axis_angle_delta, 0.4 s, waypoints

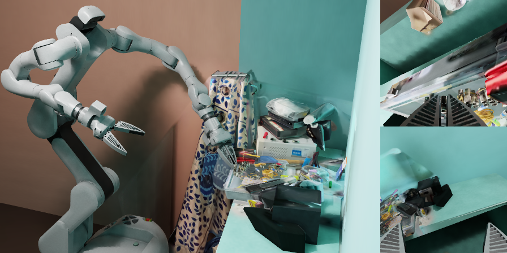R 344 -265 301, 92 1 -38, -10 -96 -28, 119. L 648 116 88, 60 -36 -71, 51 86 0, 9. Camera 1074 -1599 916, -33 88 -34, 94 35 0

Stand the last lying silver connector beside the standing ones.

left position: 0.2 -0.1 -0.7; rotation: -0.86 -0.05 0.51 0.7; gripper: 0.6
